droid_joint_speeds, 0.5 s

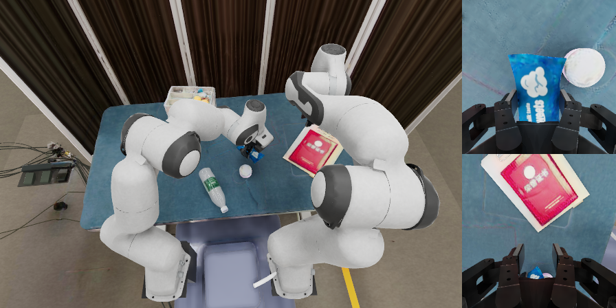R joints 19 -15 -27 -131 -7 118 28, 469 -329 302, 0 0 -100, -97 -23 0, 36. L joints -25 25 -14 -119 10 143 46, 456 -117 79, -1 0 -100, -69 72 0, 50. Camera -164 -34 1118, 51 1 -86, -2 -100 -2

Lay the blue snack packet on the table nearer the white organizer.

[0.00, 0.00, 0.00, 0.00, 0.00, 0.00, 0.00, 0.58, 0.20, 0.36, -0.08, 0.37, 0.20, -0.05, 0.89, 0.41]
